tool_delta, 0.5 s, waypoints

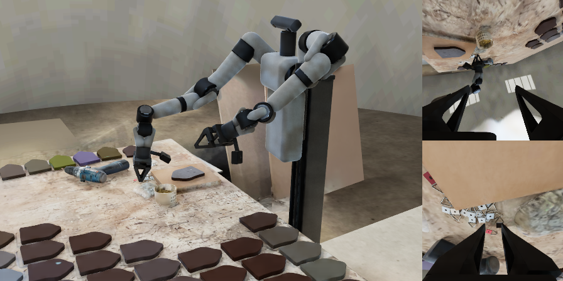R -276 809 1795, -13 99 -1, 18 2 -98, 30. L -21 585 1563, -78 55 28, -48 -26 -84, 90. Camera 824, 0 34 94, 100 0 0

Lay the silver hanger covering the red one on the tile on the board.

R495511493498497497501 L500500500500500500501
